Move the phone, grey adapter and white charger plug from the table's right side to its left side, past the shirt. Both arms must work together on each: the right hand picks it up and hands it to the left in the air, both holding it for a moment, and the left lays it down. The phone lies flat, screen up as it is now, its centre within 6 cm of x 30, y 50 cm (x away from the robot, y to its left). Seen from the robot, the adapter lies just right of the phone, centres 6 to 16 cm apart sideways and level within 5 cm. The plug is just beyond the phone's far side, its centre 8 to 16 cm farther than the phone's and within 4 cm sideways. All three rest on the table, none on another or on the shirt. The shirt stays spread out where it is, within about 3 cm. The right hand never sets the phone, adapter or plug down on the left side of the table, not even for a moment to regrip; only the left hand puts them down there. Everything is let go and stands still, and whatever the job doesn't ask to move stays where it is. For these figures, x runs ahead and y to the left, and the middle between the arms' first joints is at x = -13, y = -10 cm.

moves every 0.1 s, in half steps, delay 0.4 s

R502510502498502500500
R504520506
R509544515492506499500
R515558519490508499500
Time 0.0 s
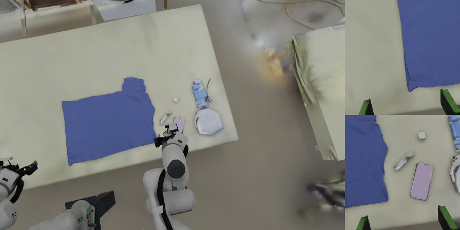C580 R488766273488589544598503520088e504718125 L308762236490588546598501520088e356717092

R520582527486510497500
R520594531484512497500
R524612536480514497500
R525618542480514499500
R527622542480514499500
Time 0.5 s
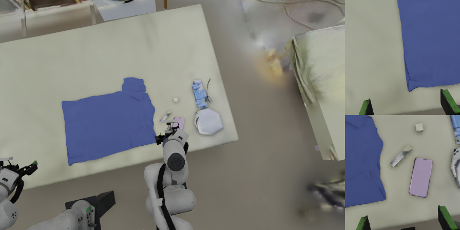C580 R490776276490592539599504516088e502712132 L308762236490588546598501520088e356717092

R527620542478514498500
R525618542478516498500
R525620544480516499500
R523616540482512497500
R521610538484512499500
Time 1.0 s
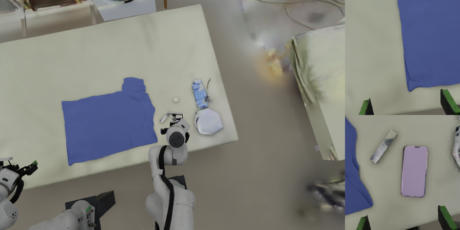C580 R496807284495598521600504502088e498696162 L308762236490588546598501520088e356717092

R518588533488510499500
R516576529490506499500
R509552519494504500500
R507538515
R503518508
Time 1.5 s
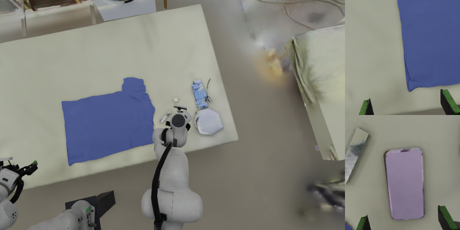C580 R502838293499600504599501489088e494694203 L308762236490588546598501520088e356717092

R502508504
hold
hold
hold
hold
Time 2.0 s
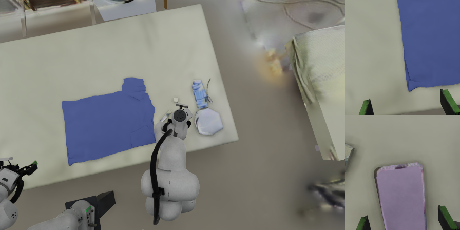C580 R505849297500600500599500486088e492699218 L308762236490588546598501520088e356717092

R500514502498502500500
R500526506
R501548514
R501560516
R501554512
R501540510500502500500
R500516506500502502475
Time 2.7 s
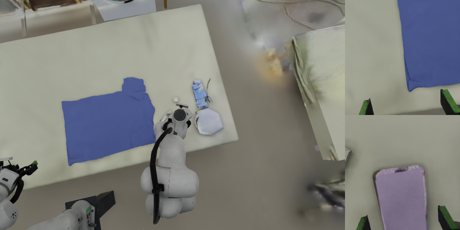C580 R504853297500600499599500485088e492700222 L308762236490588546598501520088e356717092

R502508502500500502475
R500502500500500500477
R500502494498500500486
R500498496500500498486
R500496496500500498486
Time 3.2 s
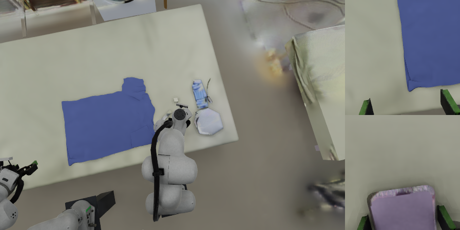C580 R505863300499600499599501484082e491706232 L308762236490588546598501520088e356717092

R500474496
R502450498
R502436498
R500440496
R500468498
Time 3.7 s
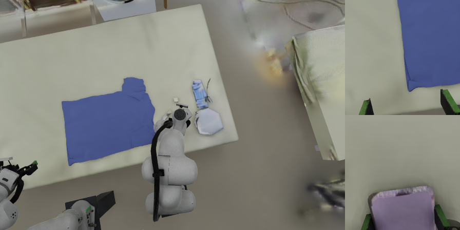C580 R505862299499600499599501484077e492705230 L308762236490588546598501520088e356717092

R500488498
hold
hold
hold
hold
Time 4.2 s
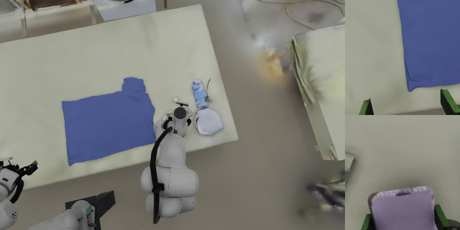C580 R505850299499600499599501484077e492700221 L308762236490588546598501520088e356717092

hold
hold
R492492499500502500490 L506506504498496498500
R482488499500506500490 L513512509496492496500
R462480495500514500490 L527524520495482492500
R450478492498520500490 L534532528493476487500
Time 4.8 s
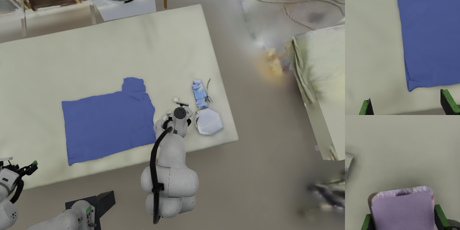C580 R505850299499600499599500484077e492700221 L308762236490588546598501520088e356717093

R429472489498526500490 L547544539489468485500
R415468488500530500490 L557552546487460481500
R397466487500534500490 L568560553485454479500
R387468484500540500490 L572564555484452475500
R383474488498540500490 L576568560484450475500
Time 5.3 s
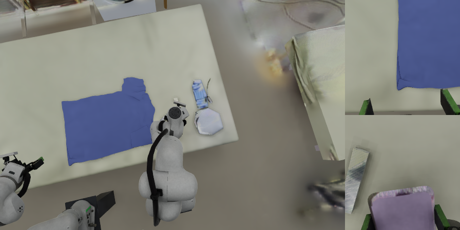C580 R496846299499600499596500472077e490698217 L315769239490591540593494535088e357712099

R383480488500540500490 L576566562484450475500
R385484488500540500490 L576568560484450475500
R383486488500540498490 L576566560484450475500
R383490488498540498490 L576566560484450475500
R382494490498540500490 L576566560484450475500
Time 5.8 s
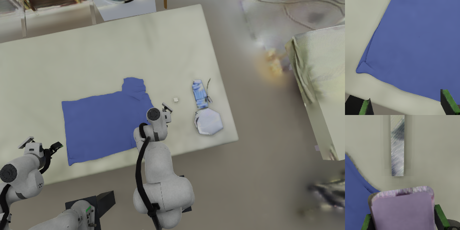C580 R467838296499600500580501440077e485696209 L333786253498597523566484574088e357699122

R382500490498540500490 L576568560486450475500
R380498490500540500490 L578568562486452475500
R382500490500534500490 L574566557487458479500
R390502492498528498490 L570562555487462481500
R410506494498522498490 L559552546491470485500
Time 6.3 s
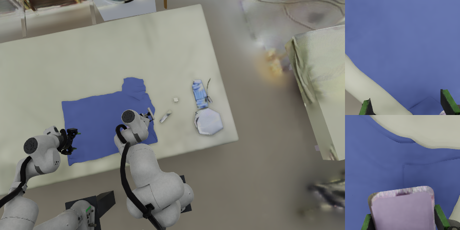C580 R438835292499600500555501416077e479696209 L352803265512599511524487596088e352692148

R422504496500518500490 L551544540493478487500
R448504496500512500490 L536530529496488494500
R460504497 L529522522498494498500
R478502500 L513510511
R490502499 L506504504
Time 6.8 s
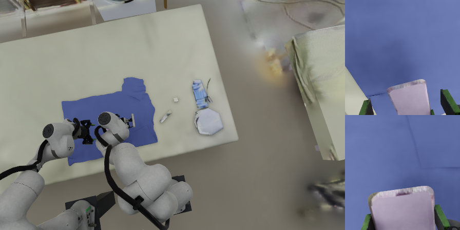C580 R407835289499600500526501403077e468701214 L372821280529596507483498598088e342695175

hold
hold
hold
hold
L504510502
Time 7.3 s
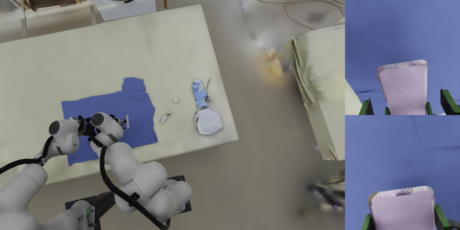C580 R400836289499600500522501403077e464703216 L376825283530595507478500598088e340698182

L508520503
L514538503
L518546503
L518546503
L514540503
L508524505500498500475
L504514504500498500475
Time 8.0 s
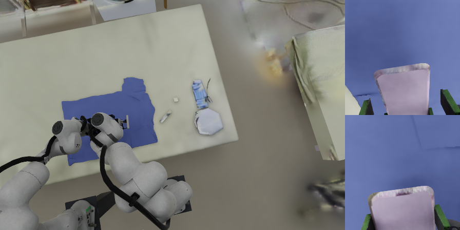C580 R400836289499600500522500403077e464703216 L379830284530595506478500598088e339699186

L502504502500500500478
L500502500502500500486
L500502500502500500486
L500502500502500500486
hold
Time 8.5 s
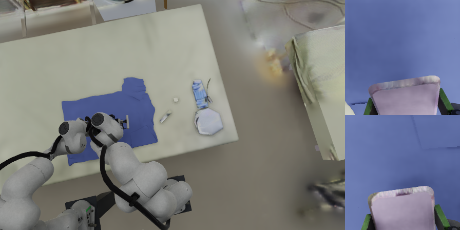C580 R400836289499600500522500403077e464703216 L381837284530595507477500597077e338703192

hold
hold
hold
hold
hold
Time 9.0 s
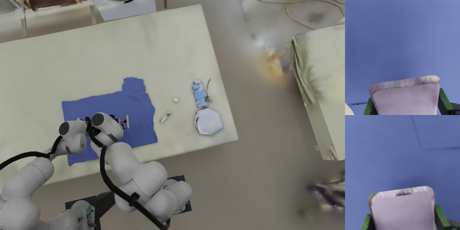C580 R400836289499600500522500403077e464703216 L381838284530595507477500597077e338703192

R500498500500502500514
R500498500500502500511
R502498500500502500511
R504500502500500500505
R516496505 L498498500
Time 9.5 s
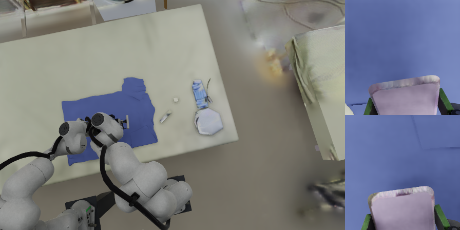C580 R400836289499600500522500403077e464703216 L381838284530595507477500597077e338703192

R524488508 L496498500
R545480511500494500500 L478498496498502500490
R563480513500490500500 L463500491
R589488520500486500500 L435500483500510500490
R600494525500480500500 L421502476500518500490
